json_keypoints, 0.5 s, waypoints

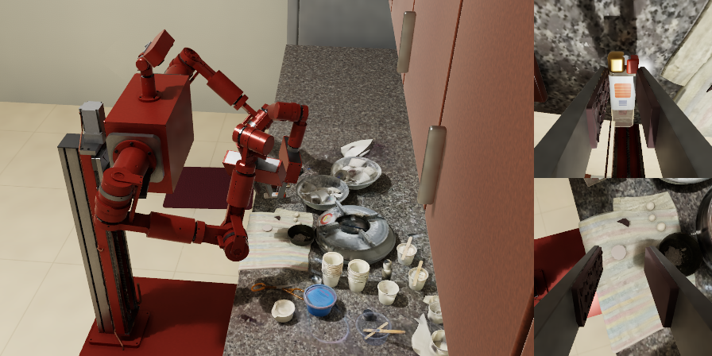R 332 -65 178, 15 43 -89, 96 -28 3, 31. L 366 126 40, -22 -4 -98, 18 -98 -1, 19. Camera 495 -1560 1254, -8 82 -56, 99 10 0
{"right": {"points": [314.2, -116.5, 284.4, 307.8, -57.7, 176.9, 356.9, -71.8, 178.4]}, "left": {"points": [391.9, 130.0, 157.5, 369.3, 106.7, 40.3, 362.3, 145.0, 40.5]}}

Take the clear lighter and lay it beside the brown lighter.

{"right": {"points": [312.3, -115.2, 284.0, 305.8, -56.2, 176.7, 354.1, -69.9, 178.0]}, "left": {"points": [394.7, 143.3, 145.7, 367.0, 125.0, 29.2, 364.7, 158.1, 29.3]}}
